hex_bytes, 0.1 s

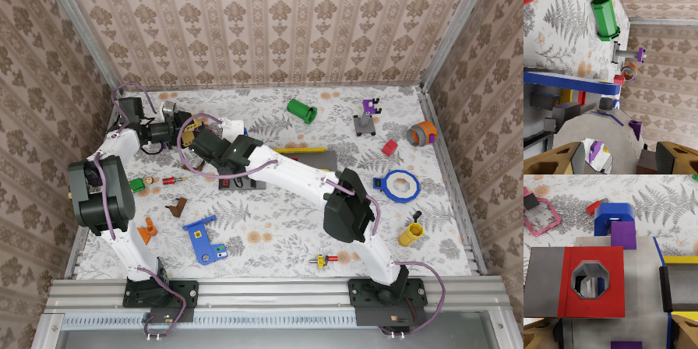R -93 773 508, 1 71 70, 100 -2 1, 56. L -216 776 592, 89 30 35, 26 -95 15, 42. Camera 948, -3 87 49, 100 3 0

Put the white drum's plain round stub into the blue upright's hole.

8017F9807806802804D578008008008008008008DF
